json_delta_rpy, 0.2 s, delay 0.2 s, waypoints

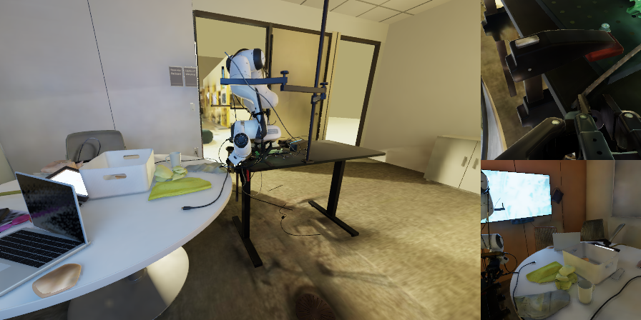R 177 199 111, -32 -78 -54, -93 38 1, 17. Camera 519 1218 445, -28 -91 -30, -96 29 0

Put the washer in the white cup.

{"arm": {"position": {"x": 81.9, "y": -20.6, "z": 25.4}, "rotation": {"roll": 6.4, "pitch": -5.1, "yaw": -8.1}, "grip": 0.00}}
